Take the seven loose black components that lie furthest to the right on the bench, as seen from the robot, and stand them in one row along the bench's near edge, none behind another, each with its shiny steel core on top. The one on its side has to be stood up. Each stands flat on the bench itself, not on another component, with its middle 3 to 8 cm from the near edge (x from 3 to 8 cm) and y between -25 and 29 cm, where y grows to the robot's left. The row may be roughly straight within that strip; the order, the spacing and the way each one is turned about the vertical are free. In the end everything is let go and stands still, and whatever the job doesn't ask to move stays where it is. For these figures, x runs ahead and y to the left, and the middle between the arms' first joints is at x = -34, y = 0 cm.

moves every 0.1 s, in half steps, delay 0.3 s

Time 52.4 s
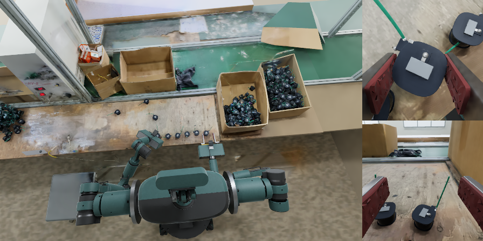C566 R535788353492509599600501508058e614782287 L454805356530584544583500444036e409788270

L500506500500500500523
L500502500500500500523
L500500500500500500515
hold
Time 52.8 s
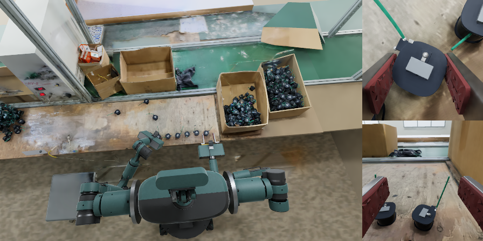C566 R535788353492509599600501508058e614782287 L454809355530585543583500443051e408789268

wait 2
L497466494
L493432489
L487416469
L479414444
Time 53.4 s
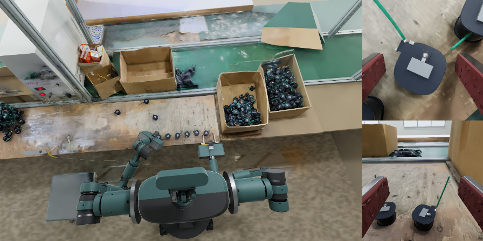C566 R535788353492509599600501508058e614782287 L453807354529586542583500443058e409789269

L487452465
L497488494
hold
hold
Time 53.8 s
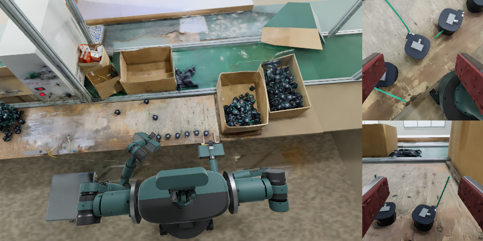C566 R535788353492509599600501508058e614782287 L450791347530585543582500443058e411788273

hold
hold
hold
hold
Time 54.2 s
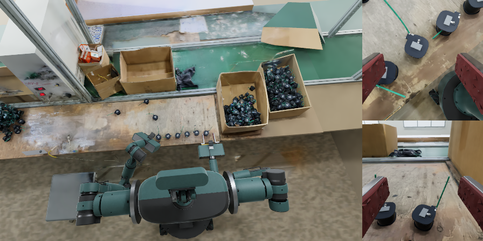C566 R535788353492509599600501508058e614782287 L450792347530585543582500443058e411788273

hold
hold
hold
hold
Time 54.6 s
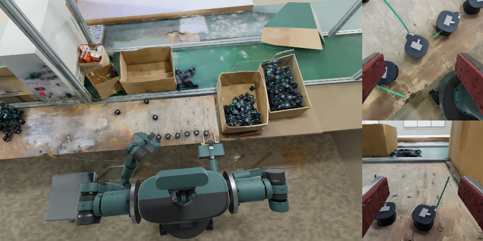C566 R535788353492509599600501508058e614782287 L450791347530585543582500443058e411788273

hold
hold
hold
hold
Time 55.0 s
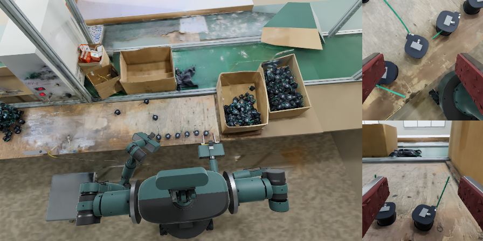C566 R535788353492509599600501508058e614782287 L450791347530585543582500443058e411788273

done
